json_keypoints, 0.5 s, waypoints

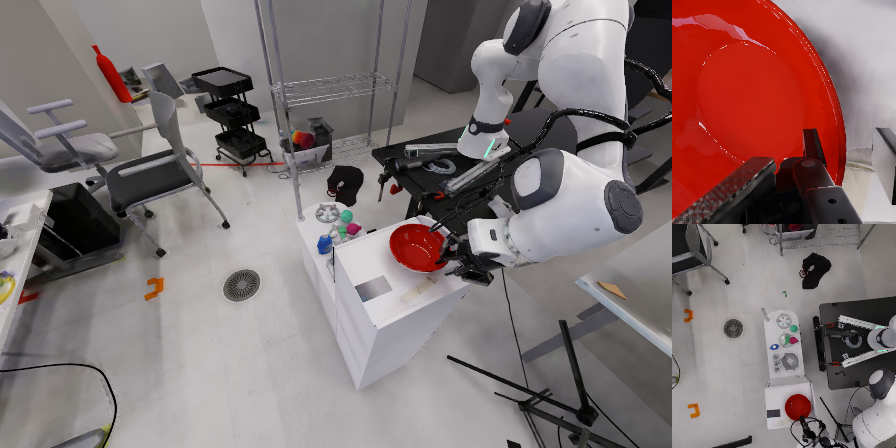R 529 458 424, 14 -41 -90, -33 84 -43, 30. Camera 911 675 951, -25 -63 -73, -93 37 0
{"arm": {"points": [512.1, 506.4, 532.2, 537.0, 436.8, 434.5, 520.8, 478.7, 413.2]}}

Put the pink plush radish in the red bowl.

{"arm": {"points": [510.7, 461.2, 587.4, 531.5, 393.8, 487.2, 516.6, 437.0, 467.4]}}
